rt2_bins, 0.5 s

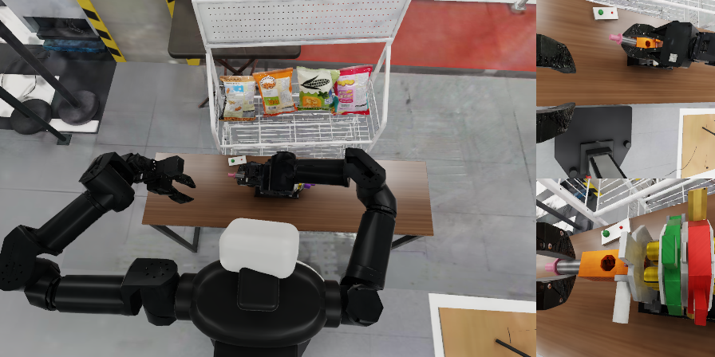R 449 118 136, 25 48 -84, -96 4 -26, 19. L 327 255 281, -1 -47 -88, -100 -1 1, 38. Camera 4 -26 1327, 35 2 -94, 5 -100 -1

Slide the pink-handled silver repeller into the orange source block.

0 128 126 128 128 127 128 172 128 128 128 128 128 128 157
